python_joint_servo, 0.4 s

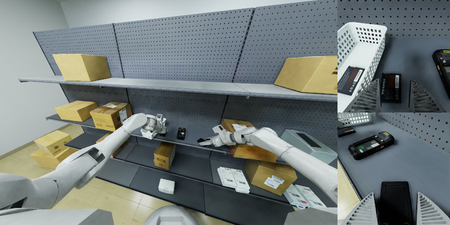R joints -61 -57 -14 -99 37 -42 30, 480 -271 18, 58 43 -69, 60 -80 0, 79. L joints 34 27 38 -94 -71 57 40, 576 69 56, 68 -19 -71, -27 -96 1, 57. Base. Camera -106 26 592, 89 0 -46, 0 -100 0
right.servo_j([-1.070, -0.992, -0.236, -1.733, 0.651, -0.739, 0.520])
right.gripper.move(0.079)
left.servo_j([0.587, 0.469, 0.657, -1.639, -1.247, 0.989, 0.695])
left.gripper.move(0.057)
base.move(0.000, 0.000, 0.000)

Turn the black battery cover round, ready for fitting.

right.servo_j([-1.070, -0.991, -0.237, -1.732, 0.643, -0.733, 0.520])
right.gripper.move(0.080)
left.gripper.move(0.058)
